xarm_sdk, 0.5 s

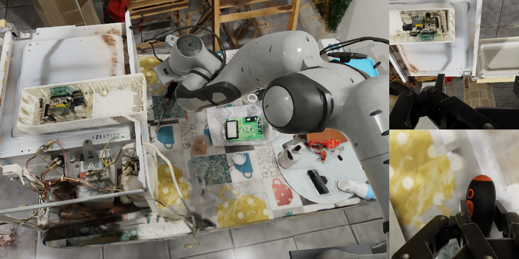R 715 -2 28, 34 13 -93, -29 -93 -23, 37. L 352 402 582, 49 -2 -87, 0 100 -2, 89. Camera 65 10 904, 45 -8 -89, -9 -100 4
right.set_servo_cartesian([715.3, -2.2, 27.7, -165.9, -16.2, -21.4])
right.set_gripper_position(351)
left.set_servo_cartesian([352.2, 402.1, 581.9, -178.9, 29.3, -179.8])
left.set_gripper_position(848)

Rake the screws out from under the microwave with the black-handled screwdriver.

right.set_servo_cartesian([708.8, 9.4, 29.0, -165.3, -18.0, -2.3])
right.set_gripper_position(0)
left.set_gripper_position(849)
